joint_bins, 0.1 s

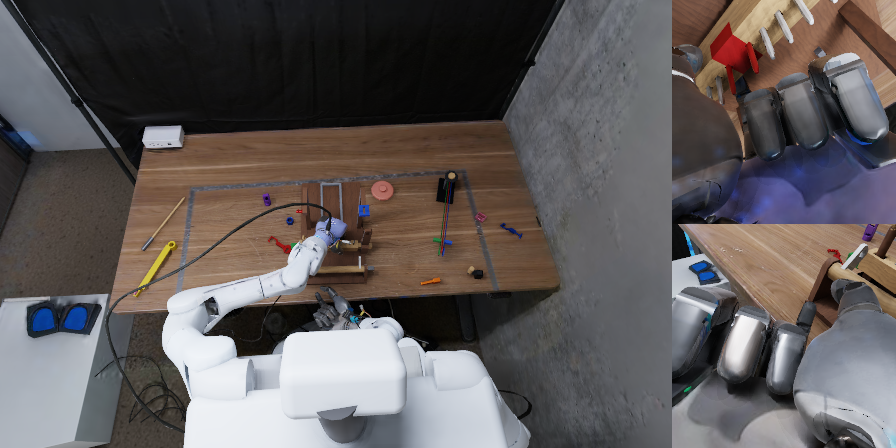R joints -86 -34 -31 -136 110 2 -48, 329 42 76, 75 65 11, 28 -47 83, 23, tips -59 -150 235, -56 -179 235, -27 -148 136, -6 -149 133, 15 -156 127. L joints 15 37 80 -115 48 46 -36, 501 -32 42, -2 -3 -100, 100 -9 -1, 25, tips -53 155 228, -53 190 229, -23 156 128, -5 159 123, 14 165 116. Camera -113 17 1304, 48 -2 -87, -4 -100 0

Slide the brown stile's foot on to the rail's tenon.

128 128 128 128 128 128 128 63 128 128 128 128 128 128 128 128 128 128 128 128 128 128 128 129 129 126 127 126 127 131 0 128 128 128 128 128 128 128 128 128 128 128 128 128 128 128
